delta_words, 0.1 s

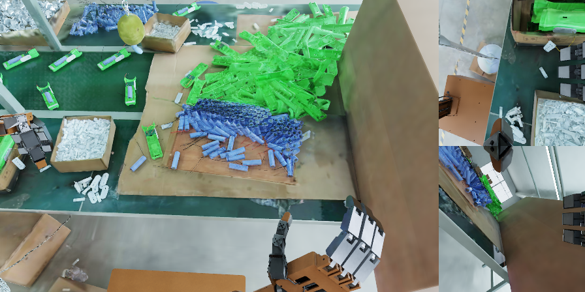R 212 726 251, 2 34 94, -100 0 2, 114, tips -129 -30 147, -226 -162 111, -204 -195 108, -176 -221 96. L -601 741 456, 21 70 -68, -78 54 31, 115, tips -133 41 141, -208 171 111, -183 201 110, -152 224 99. Camera 884, -2 83 56, 100 3 0

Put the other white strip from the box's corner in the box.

R right 2 down 1 near 1t500500500m500500500r501500501 L down 31 near 2 tipaway 0 close 1t500500500i500500500m500500500r500500500
